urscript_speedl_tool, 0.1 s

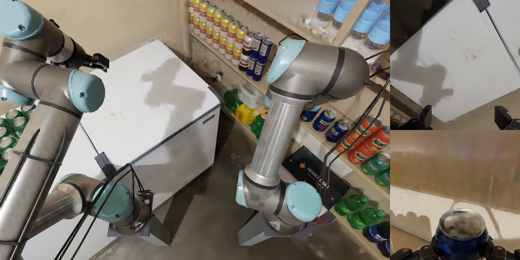R 456 765 888, 44 42 79, 88 0 -48, 61. L -349 507 550, -2 87 50, -100 -1 -1, 87. Camera 977, -2 85 52, 100 2 0

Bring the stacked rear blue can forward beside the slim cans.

speedl(in_tool([-0.044, -0.034, -0.002, 0.00, 0.00, 0.00]), a=5) # right
rq_move(195) # right
speedl(in_tool([0.000, 0.000, 0.000, 0.00, 0.00, 0.00]), a=5) # left
rq_move(0) # left
